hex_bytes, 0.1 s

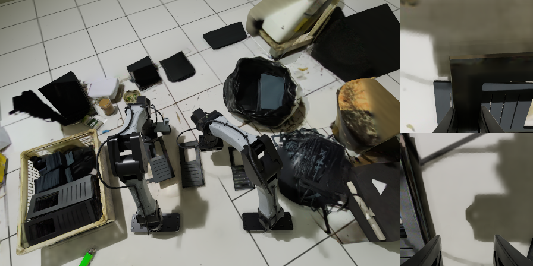R 31 896 390, 1 100 -2, 100 -1 7, 44. L -248 902 448, 0 100 -3, 32 -2 -95, 19. Camera 963, -2 88 47, 100 2 0

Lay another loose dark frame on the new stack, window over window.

7B98908057F77F48078AD8B285A8047F37FA85AF12
